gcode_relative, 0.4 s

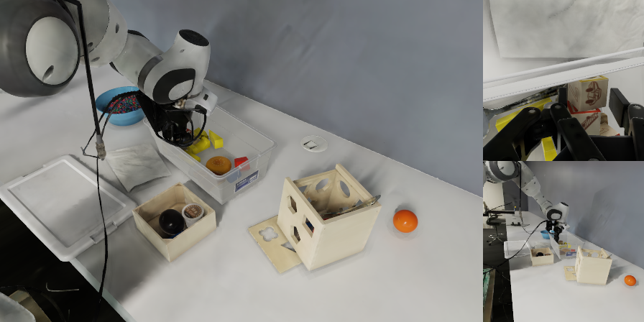R 577 287 39, -7 31 -95, 29 92 28, 47. Camera 89 -397 661, 58 50 -64, 65 -76 -1

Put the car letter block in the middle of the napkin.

G4 P0
